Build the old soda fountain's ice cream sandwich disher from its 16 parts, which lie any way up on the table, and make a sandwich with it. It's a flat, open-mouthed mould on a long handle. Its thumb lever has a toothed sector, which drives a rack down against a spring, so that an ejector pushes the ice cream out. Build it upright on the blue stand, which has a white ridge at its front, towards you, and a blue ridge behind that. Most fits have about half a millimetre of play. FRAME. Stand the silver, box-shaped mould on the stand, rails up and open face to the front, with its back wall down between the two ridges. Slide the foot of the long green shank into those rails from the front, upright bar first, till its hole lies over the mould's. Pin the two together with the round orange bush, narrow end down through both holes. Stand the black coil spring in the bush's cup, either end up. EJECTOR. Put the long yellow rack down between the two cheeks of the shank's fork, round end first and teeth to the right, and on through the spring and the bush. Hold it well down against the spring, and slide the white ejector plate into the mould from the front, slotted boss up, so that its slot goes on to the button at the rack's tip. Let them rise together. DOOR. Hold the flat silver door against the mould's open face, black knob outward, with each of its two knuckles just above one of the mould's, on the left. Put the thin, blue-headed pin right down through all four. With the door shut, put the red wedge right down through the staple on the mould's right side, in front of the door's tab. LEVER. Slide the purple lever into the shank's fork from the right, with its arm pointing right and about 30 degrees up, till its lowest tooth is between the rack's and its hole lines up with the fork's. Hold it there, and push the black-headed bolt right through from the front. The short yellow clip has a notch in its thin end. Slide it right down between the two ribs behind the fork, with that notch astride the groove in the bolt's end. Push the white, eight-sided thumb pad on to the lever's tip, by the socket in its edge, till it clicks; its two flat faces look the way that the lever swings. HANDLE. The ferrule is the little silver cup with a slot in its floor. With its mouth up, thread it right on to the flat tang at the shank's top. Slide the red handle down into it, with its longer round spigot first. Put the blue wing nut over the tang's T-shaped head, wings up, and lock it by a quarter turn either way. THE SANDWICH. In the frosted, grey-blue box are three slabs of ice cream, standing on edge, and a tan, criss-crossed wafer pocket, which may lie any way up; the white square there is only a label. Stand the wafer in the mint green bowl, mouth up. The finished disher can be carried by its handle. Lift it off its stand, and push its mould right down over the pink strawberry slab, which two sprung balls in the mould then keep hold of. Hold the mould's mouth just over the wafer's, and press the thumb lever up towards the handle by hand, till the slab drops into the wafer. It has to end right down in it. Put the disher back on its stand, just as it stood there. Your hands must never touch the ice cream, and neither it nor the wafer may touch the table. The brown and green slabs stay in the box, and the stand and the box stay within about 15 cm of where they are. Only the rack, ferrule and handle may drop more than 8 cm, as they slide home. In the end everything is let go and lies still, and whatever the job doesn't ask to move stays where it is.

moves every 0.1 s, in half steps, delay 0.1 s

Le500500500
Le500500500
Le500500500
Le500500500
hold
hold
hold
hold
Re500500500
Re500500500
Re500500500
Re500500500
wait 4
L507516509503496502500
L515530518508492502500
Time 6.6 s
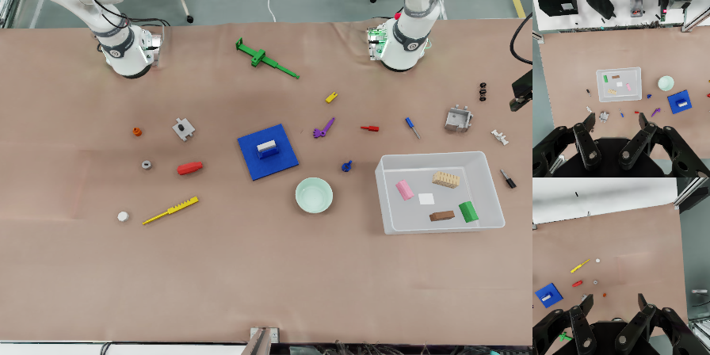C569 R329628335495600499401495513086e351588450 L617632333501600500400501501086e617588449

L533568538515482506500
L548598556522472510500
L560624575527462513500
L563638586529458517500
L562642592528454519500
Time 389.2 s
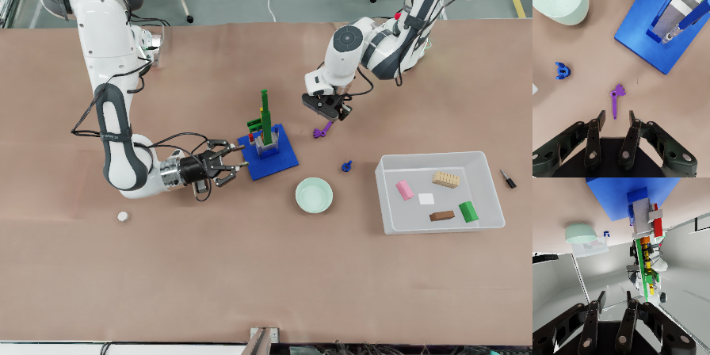C569 R476703344597491523476483596043e395626412 L542740396500600502418499557050e601589451

L526486506
L514488504
L504492500
L498496499
L494500499
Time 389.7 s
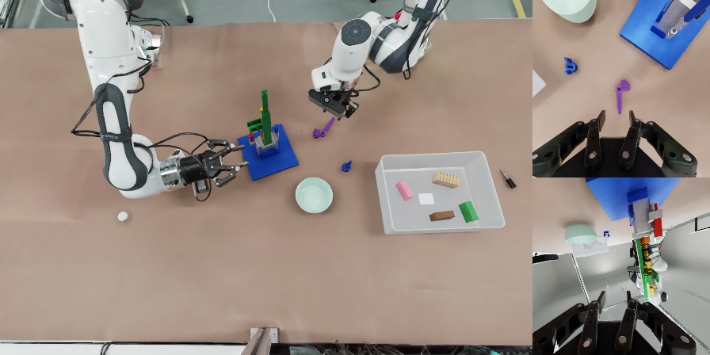C569 R476703344597491523476483596043e395626412 L546738397501600499418501557050e603588455

L494502499
L494502499
L494502499
L494502499
L494502499
L494502499
L494502499
L494502499
L493510496500500500493
L491516495500498500493
L488534488500498500493
L486550485
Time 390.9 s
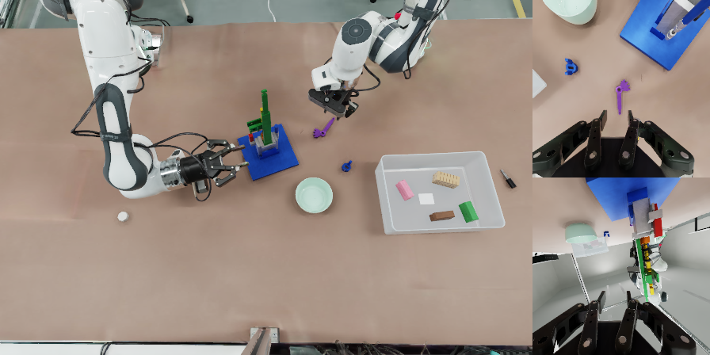C569 R476703344597491523476483596043e395626412 L545738397500600499418501557043e603588453

L486566480
L484576476
L484576476
L483572478
L484562484
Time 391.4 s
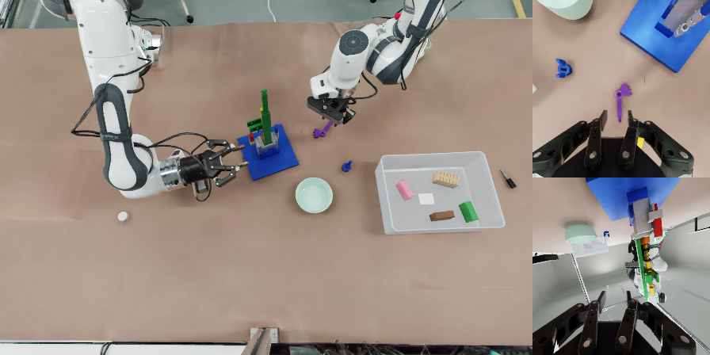C569 R476703344597491523476483596043e395626412 L544747394499600499418500557043e600591445

L484552488
L486538492
L488528493
L490520494
L490516494
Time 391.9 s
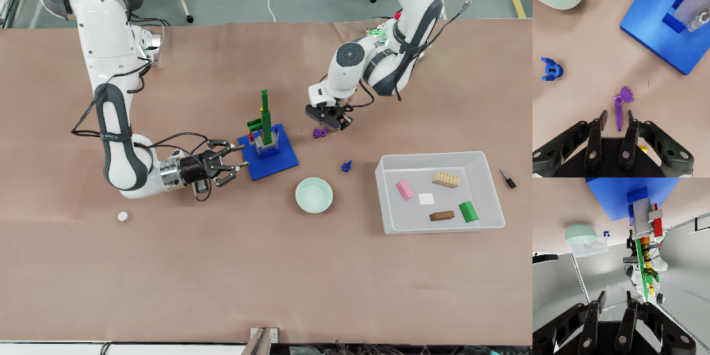C569 R476703344597491523476483596043e395626412 L543752393499600500418499557043e597594438

L491514495
L491516495
L493516496
L493516496
L493516496
L491516495
L491516495
L490514497
L493512496
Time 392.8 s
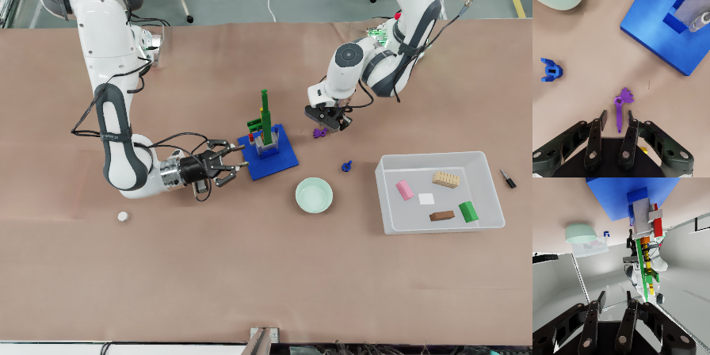C569 R476703344597491523476483596043e395626412 L543753393500600500418500557043e596595438

L495510497
L495510497
L495510497
L495510497
L495510497
L495510497
L495510497
L497508498
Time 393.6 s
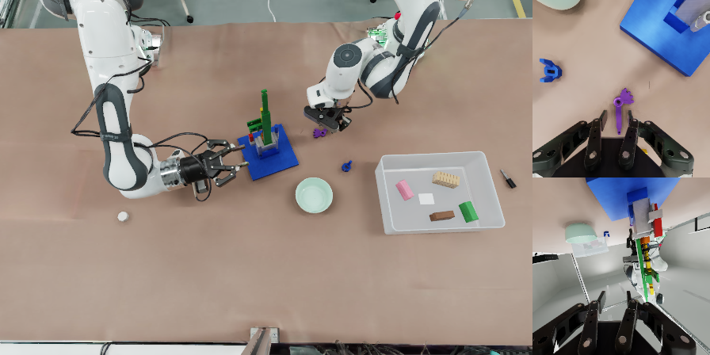C569 R476703344597491523476483596043e395626412 L543754393500600499418501557043e596595437

L497504498
hold
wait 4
L502500501
L500502500
L500504500
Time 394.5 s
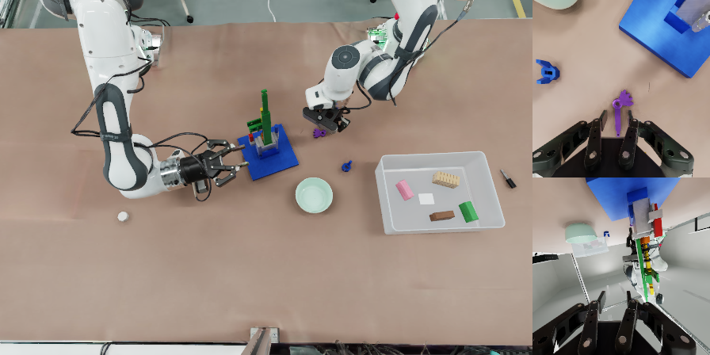C569 R476703344597491523476483596043e395626412 L542754393500600499418501557043e595596436

L500506500
L500508500
L498508499
L498506499500500500460
L498504499500500500460
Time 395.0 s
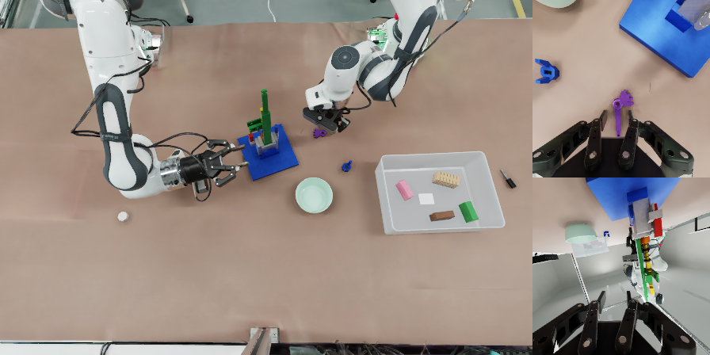C569 R476703344597491523476483596043e395626412 L542755393501600499418501557043e595596436

L498502499500500500460
L498502499500500500472
L498502499500500500488
L498502499500500500489
L500502500500500500489
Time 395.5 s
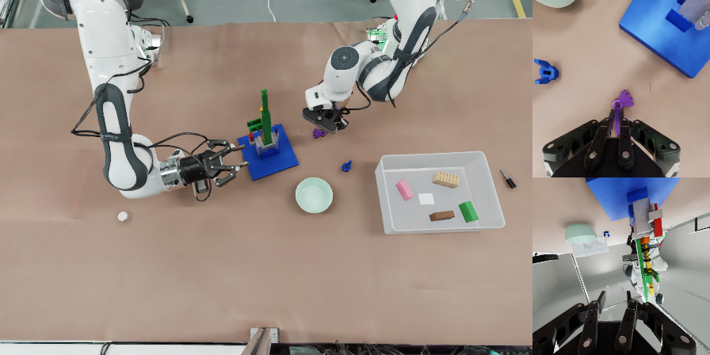C569 R476703344597491523476483596043e395625413 L542755392501600499418501557011e595596435

L500502500500500500489
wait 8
R499494506495498501500
R496490514491498504500
R491478532483492509500
R485472549475488515500
R480464565467484520500
R478460573462482524500
R478460577460480525500
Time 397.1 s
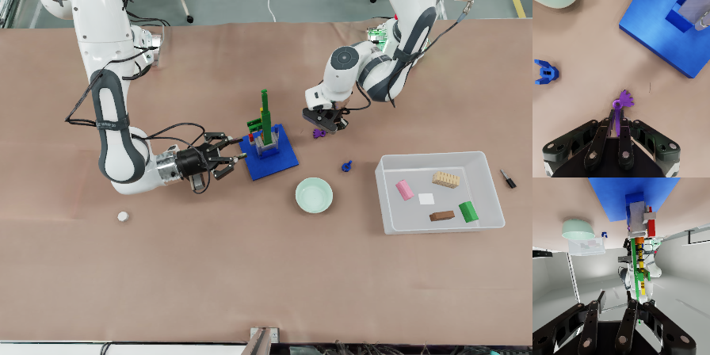C569 R474697351595501530470496595043e394618419 L542755392501600499418501557011e595596435

R478462580455478525500
R481466579452476523500
R481470579450474522500
R484472579448472521500
R485474577445470519500
